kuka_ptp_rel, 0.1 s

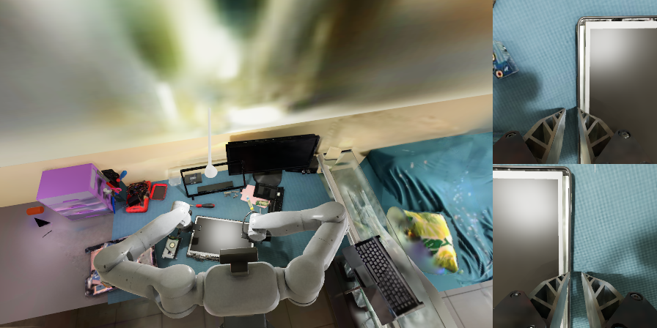R joints -15 -49 -23 -120 156 -8 -68, 246 -80 23, -1 0 -100, -20 -98 0, 13. L joints 37 -24 -9 -108 -130 53 56, 320 255 20, 0 0 -100, -20 -98 0, 13. Camera -103 -9 1352, 52 -4 -85, -7 -100 0

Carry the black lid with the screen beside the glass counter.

R: PTP_REL {A1 -0.11, A2 -0.09, A3 -0.07, A4 0.13, A5 -0.13, A6 -0.02, A7 0.12}
R: GRIP(11.1)
L: PTP_REL {A1 0.07, A2 0.01, A3 0.04, A4 0.05, A5 0.25, A6 -0.01, A7 -0.23}
L: GRIP(11.5)
